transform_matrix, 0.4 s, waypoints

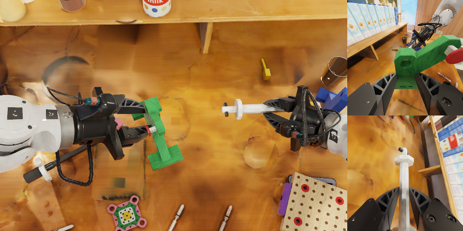R 418 -209 97, 61 50 -61, 71 0 70, 20. L 356 82 198, 29 -80 -52, -94 -34 0, 43. Camera 94 39 784, 42 -1 -91, -4 -100 0
right matrix: -0.352 0.710 0.610 0.418 0.866 0.000 0.501 -0.209 0.356 0.704 -0.614 0.097; gripper: 0.020
left matrix: 0.178 -0.940 0.292 0.356 -0.487 -0.342 -0.804 0.082 0.855 0.001 -0.518 0.198; gripper: 0.043

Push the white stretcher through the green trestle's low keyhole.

right matrix: -0.353 0.711 0.609 0.418 0.865 0.000 0.502 -0.209 0.357 0.704 -0.614 0.097; gripper: 0.000
left matrix: 0.263 -0.752 0.604 0.419 -0.195 -0.655 -0.730 0.213 0.945 0.074 -0.319 0.207; gripper: 0.000
